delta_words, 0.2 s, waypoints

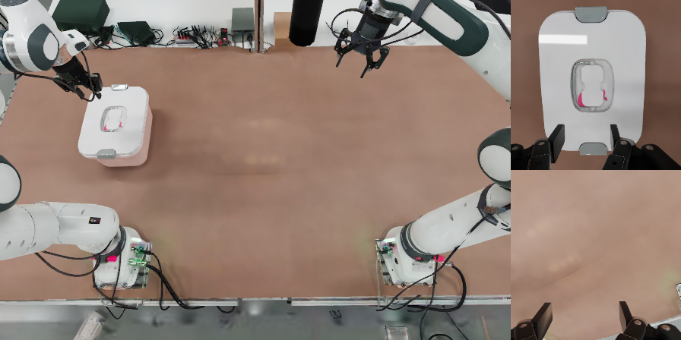R 284 690 640, -21 95 -24, 88 8 -46, 73. L -560 814 645, 0 100 0, 100 0 3, 51. Camera 1144, 0 91 41, 100 0 0

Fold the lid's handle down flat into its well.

R down 1 tipaway 0 close 1 L up 1 near 2 tipaway 0
